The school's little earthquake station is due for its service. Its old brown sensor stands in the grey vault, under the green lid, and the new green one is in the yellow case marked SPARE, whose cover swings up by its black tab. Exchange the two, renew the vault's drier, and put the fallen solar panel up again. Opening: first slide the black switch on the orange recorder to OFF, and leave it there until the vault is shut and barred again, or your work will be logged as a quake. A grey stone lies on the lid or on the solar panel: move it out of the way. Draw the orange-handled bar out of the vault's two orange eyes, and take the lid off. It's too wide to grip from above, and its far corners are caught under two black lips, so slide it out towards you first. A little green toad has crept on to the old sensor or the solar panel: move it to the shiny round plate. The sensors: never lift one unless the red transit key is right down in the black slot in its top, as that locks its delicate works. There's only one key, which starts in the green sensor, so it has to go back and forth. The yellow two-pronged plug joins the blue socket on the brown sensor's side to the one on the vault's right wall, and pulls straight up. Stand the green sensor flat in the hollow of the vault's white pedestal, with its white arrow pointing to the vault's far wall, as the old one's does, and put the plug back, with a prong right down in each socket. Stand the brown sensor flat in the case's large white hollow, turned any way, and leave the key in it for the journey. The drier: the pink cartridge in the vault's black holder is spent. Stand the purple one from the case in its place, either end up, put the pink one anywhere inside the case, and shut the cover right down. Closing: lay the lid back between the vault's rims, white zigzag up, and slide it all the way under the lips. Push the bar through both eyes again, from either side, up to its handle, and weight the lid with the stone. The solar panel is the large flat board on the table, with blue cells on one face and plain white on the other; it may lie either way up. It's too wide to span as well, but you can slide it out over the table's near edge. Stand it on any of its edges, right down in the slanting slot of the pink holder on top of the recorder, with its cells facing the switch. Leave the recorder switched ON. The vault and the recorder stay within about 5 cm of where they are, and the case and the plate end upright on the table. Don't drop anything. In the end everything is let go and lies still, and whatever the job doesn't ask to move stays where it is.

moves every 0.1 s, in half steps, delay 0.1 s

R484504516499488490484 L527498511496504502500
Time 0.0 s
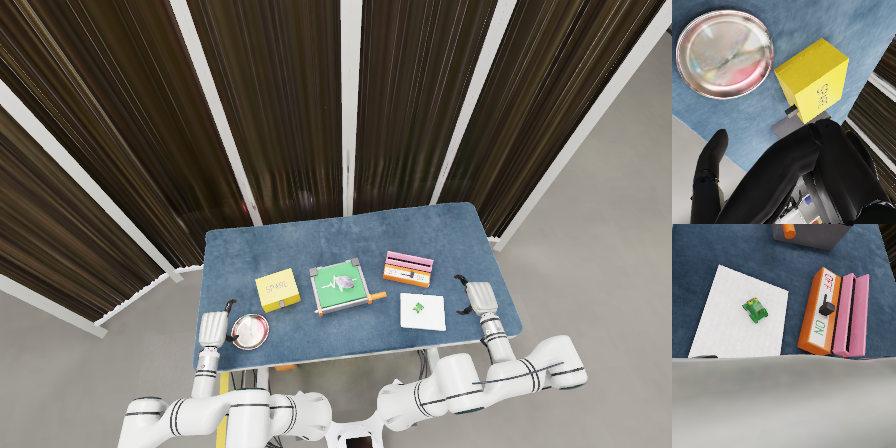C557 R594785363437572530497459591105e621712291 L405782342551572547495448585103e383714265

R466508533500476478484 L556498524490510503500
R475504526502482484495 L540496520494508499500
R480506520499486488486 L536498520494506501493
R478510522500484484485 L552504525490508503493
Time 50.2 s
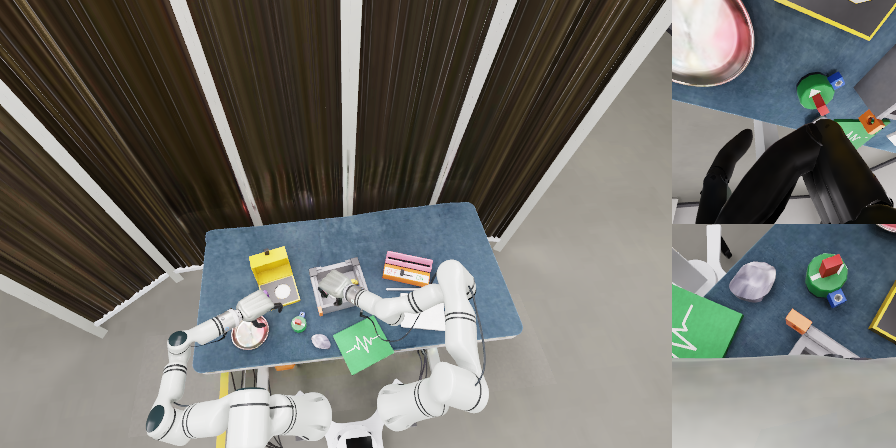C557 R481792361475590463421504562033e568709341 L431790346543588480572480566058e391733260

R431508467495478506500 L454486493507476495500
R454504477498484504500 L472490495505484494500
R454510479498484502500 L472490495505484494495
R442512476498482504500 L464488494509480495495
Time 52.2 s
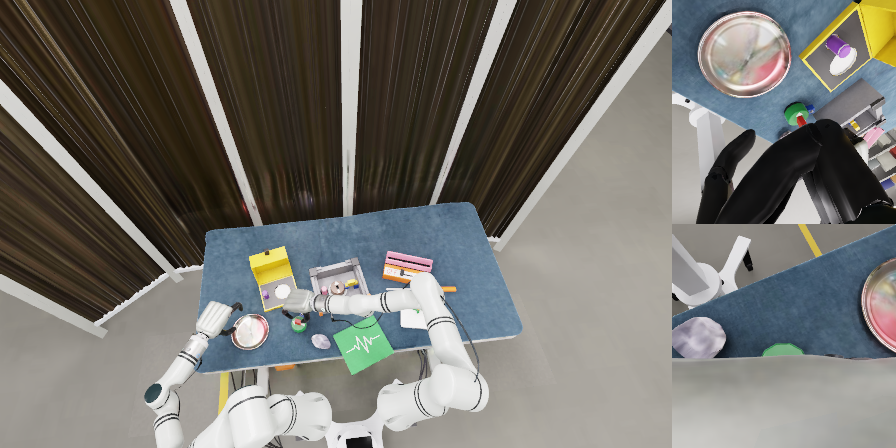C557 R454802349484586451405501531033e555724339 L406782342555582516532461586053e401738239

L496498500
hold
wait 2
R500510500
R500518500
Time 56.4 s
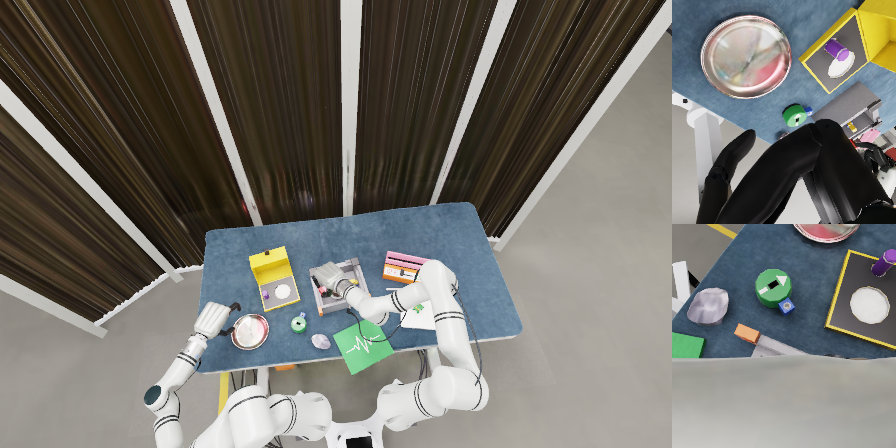C557 R479789373457586472445500583021e559708342 L405782342555582517531461586053e402738238

R531514527500522500490
R533518530500526502490
R533520530500524500490
R518514516500514500490
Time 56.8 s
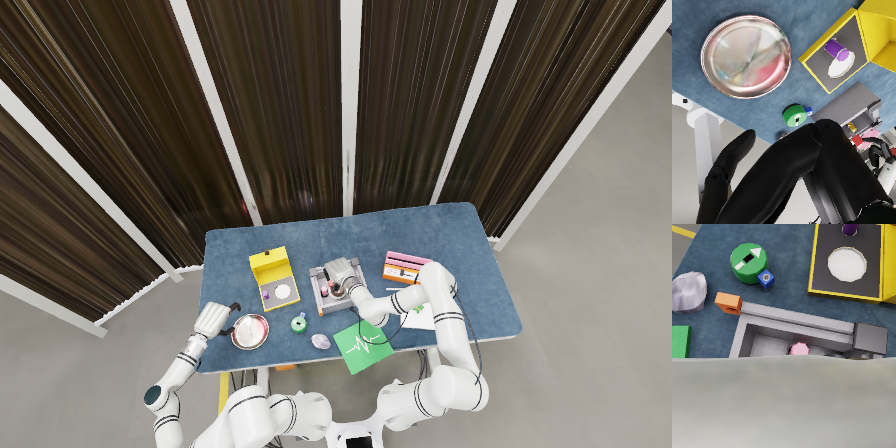C557 R486792379453586480460499592021e559712341 L405782342555582517531461586053e402738238

R511516509500512500490
R511520509500512500490
R509520509500512500490
R507518507500510500490
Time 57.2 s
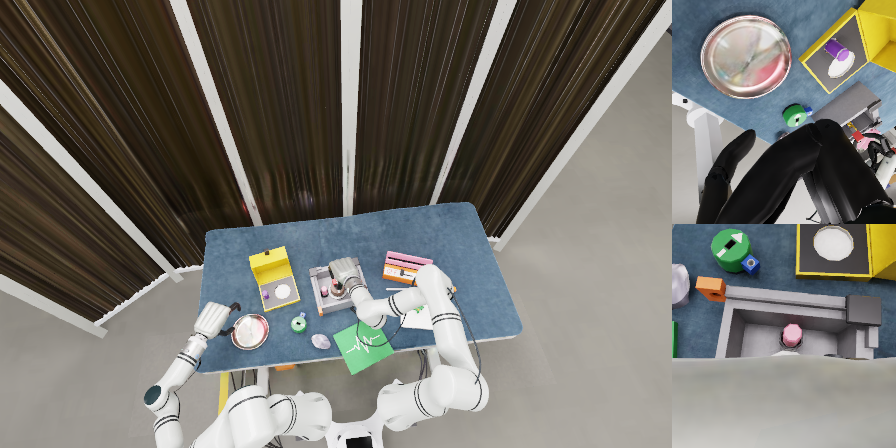C557 R488795381451586484467499594021e558715341 L405782342555582517531461586053e402738238

R506516505498508500490
R506514505498508500490
R508512505500508502490
R504510504500508502490
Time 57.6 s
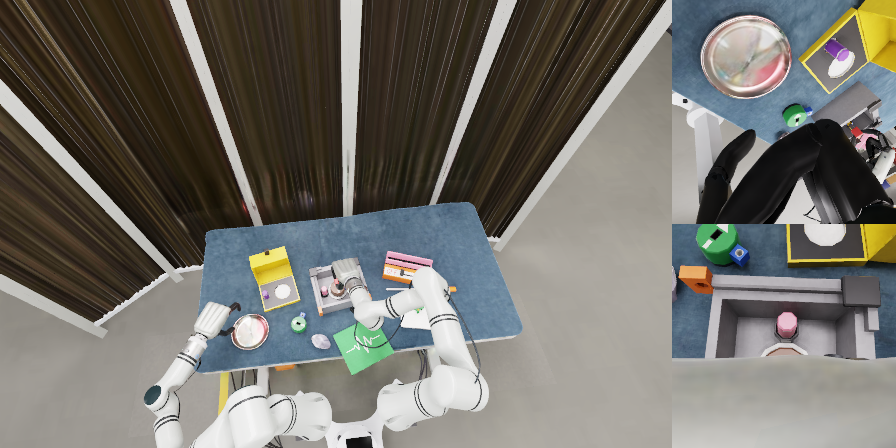C557 R490798382450585486472500596021e556717341 L405782342555582517531461586053e402738238

R504508504
R502504500
hold
hold
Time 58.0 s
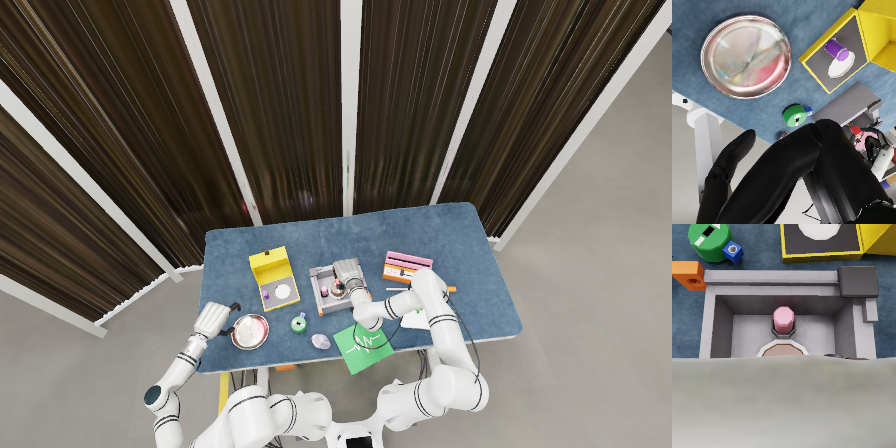C557 R490799383450585487475500597021e556719340 L405782342555582517531461586053e402738238

hold
R498506498498498498490
R498510498496496496490
R498512498
R500510500
R500510500
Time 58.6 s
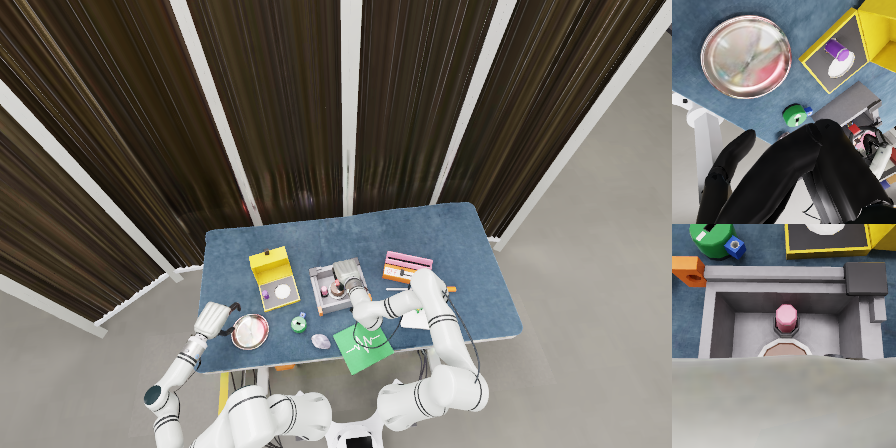C557 R490802382452586485473502596021e555719340 L405782342555582517531461586053e402738238

R500512502
R498514502
R498514500
R500512498
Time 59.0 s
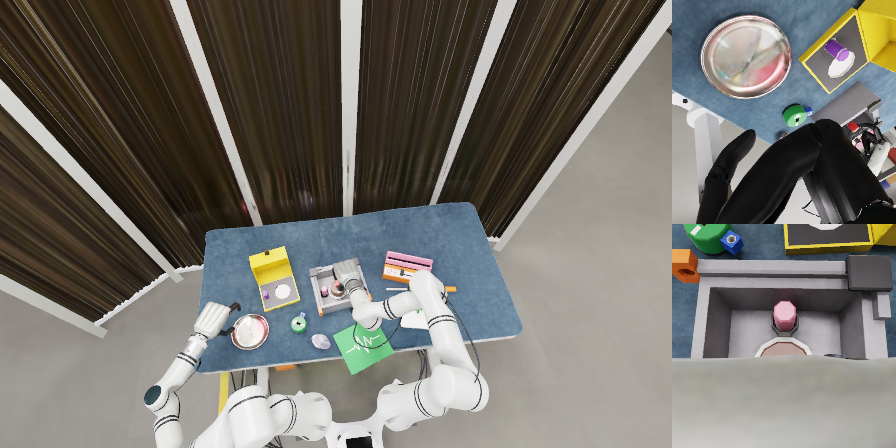C557 R490804383452586485473502596021e555721340 L405782342555582517531461586053e402738238

R500512500
R500514500
R500514500
R500508500
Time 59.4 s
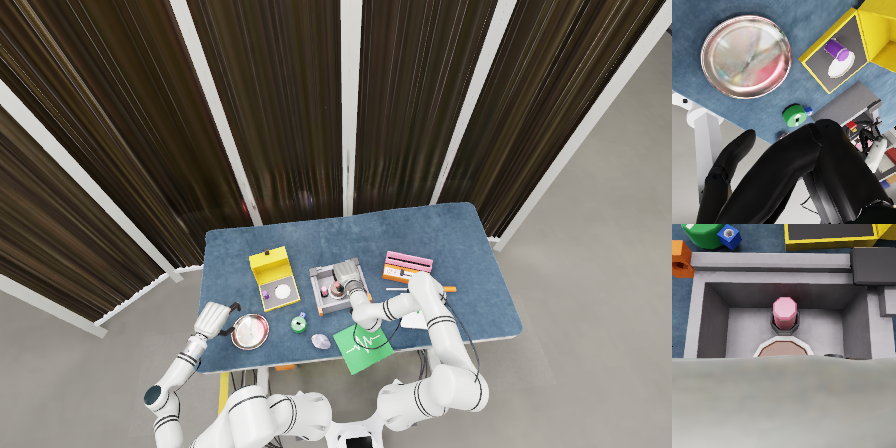C557 R490806383452586485473502596021e555722339 L405782342555582517531461586053e402738238

hold
hold
hold
R500502498500500500520
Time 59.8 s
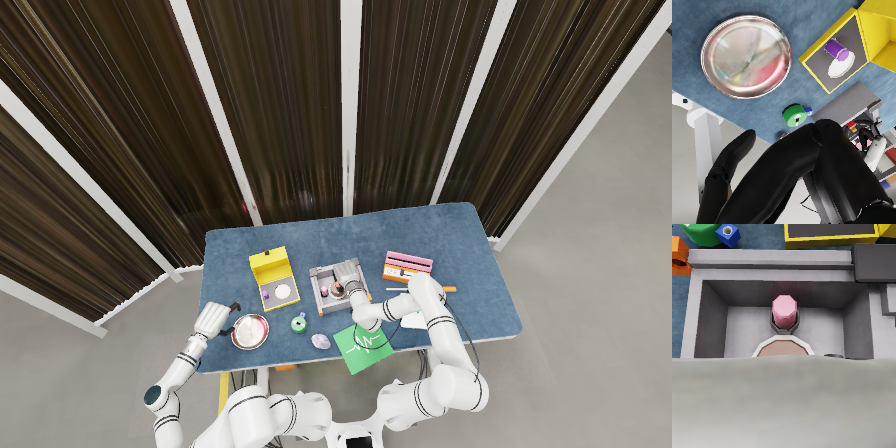C557 R490806383452586485473502596021e554723339 L405782342555582517531461586052e402738238

R500502498500500500520
R500502498500500500509
hold
hold
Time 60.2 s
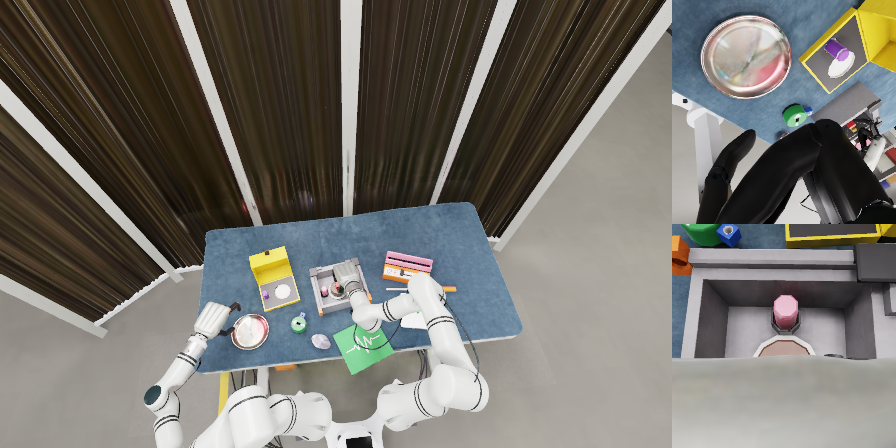C557 R490807383452586485473502596029e555722339 L405782342555582517531461586052e402738238

hold
R500482500
R500466500
R521464510505500490500
R537474516506502483500
R539482514506502483500
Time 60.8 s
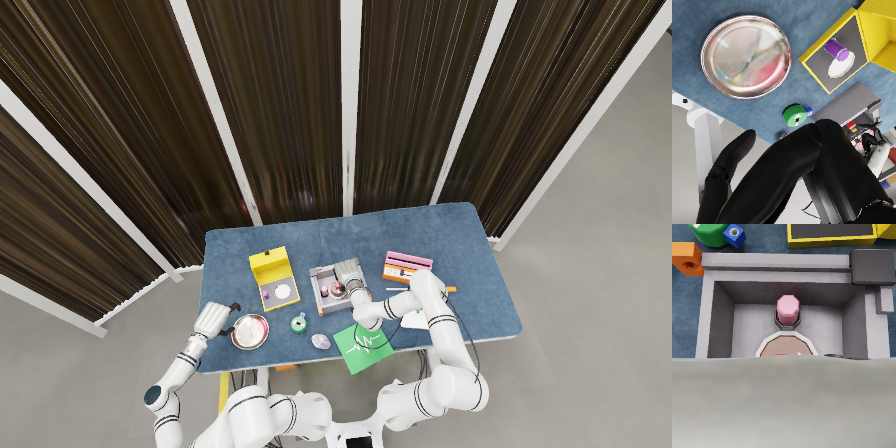C557 R494802383458590486473502596029e555719340 L405782342555582517531461586052e402738238

R519488508505500490500
R517496506503500492500
R521500506503500490500
R523500508503502490500
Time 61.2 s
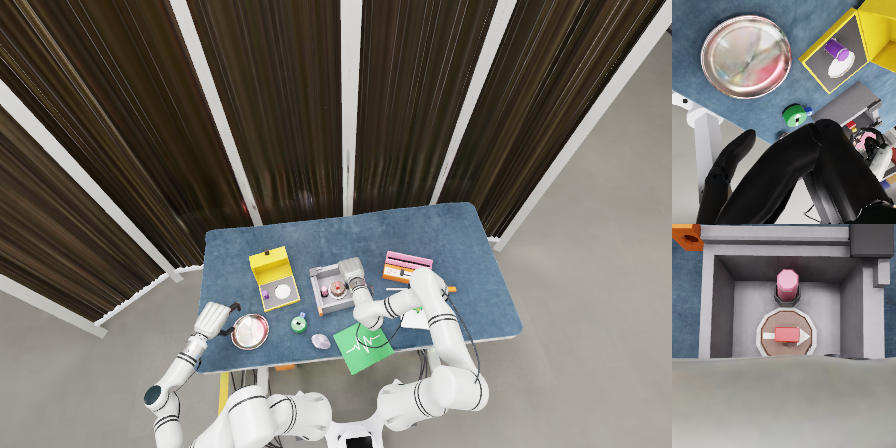C557 R498801385464593489473501596029e555716341 L405782342555582517531461586052e402738238

R517500508503502492500
R515498508503500492500
R516498506503500492500
R516498506503500494500
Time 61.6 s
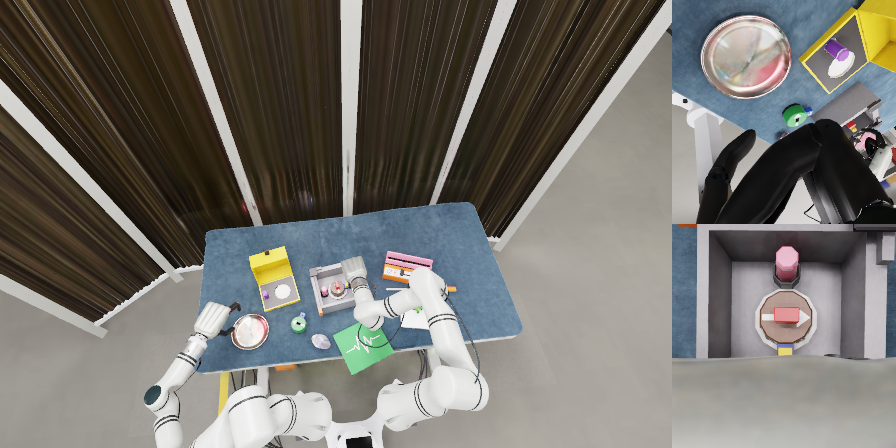C557 R502801385469595490474501596029e554716341 L405782342555582517531461586052e402738238

R514500505503500494500
R510498505
R504498504
hold
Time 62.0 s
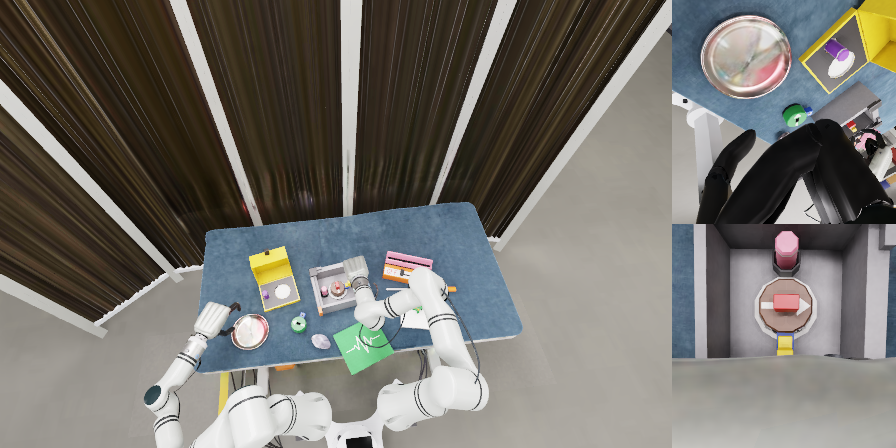C557 R503801386471595491474501596029e554716341 L405782342555582517531461586052e402738238

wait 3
R502508500
R502518500
R498522498
R498520496
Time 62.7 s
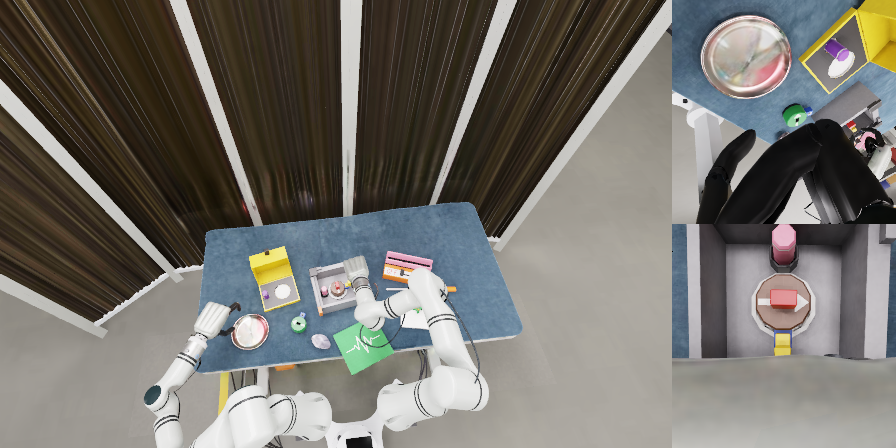C557 R504803386472596492474501597029e554717341 L405782342555582517531461586052e402738238

R498516498
R498516498
R498516498
R498516498
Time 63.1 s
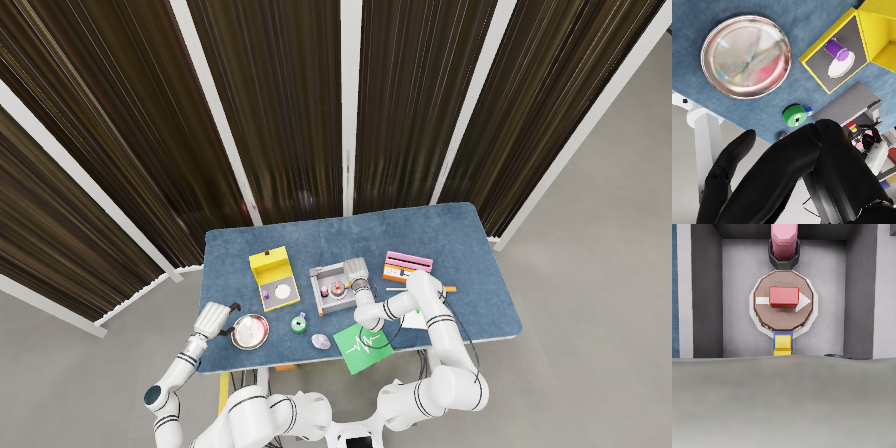C557 R504806386472596492474501597029e553719340 L405782342555582517531461586052e402738238

R500510498500500500467
R498504498500500500467
R498500498500500500491
R498500498500500500491
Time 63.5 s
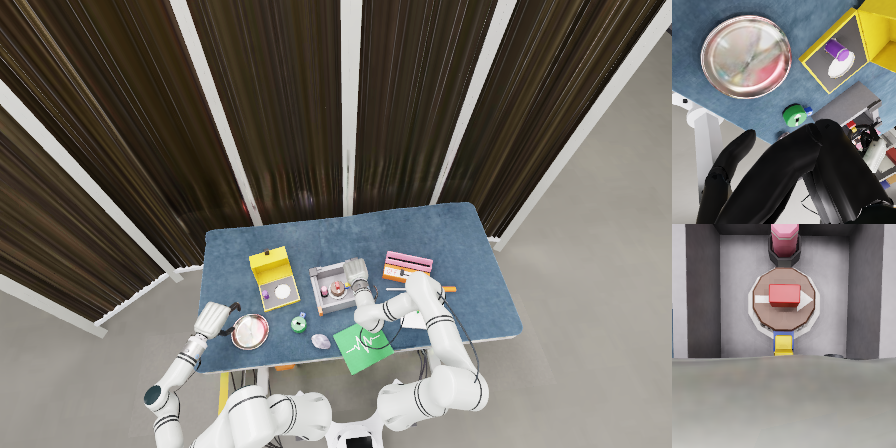C557 R504807386472596492474500597013e553720340 L405782342555582517531461586052e402738238

R500502498500500500491
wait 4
R500486498
R500470498
R498458500
R498454504
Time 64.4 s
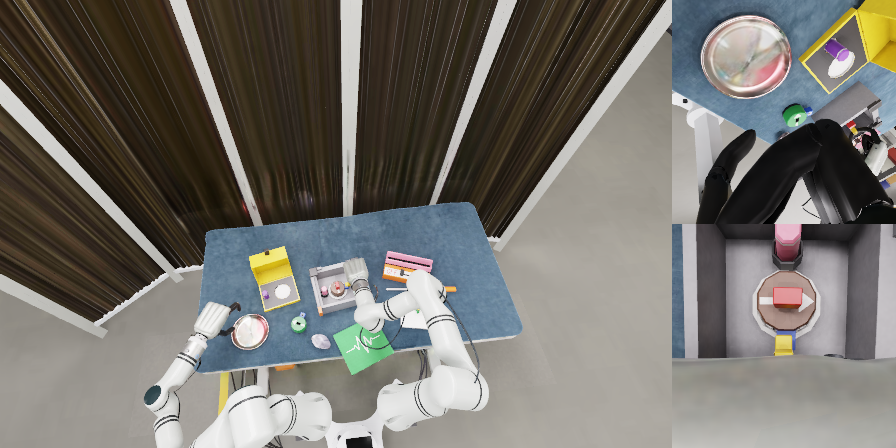C557 R504803385472596491474501596013e554716341 L405782342555582517531461586052e402738238

R501438510
R505426511
R521420528506502503491
R538422544
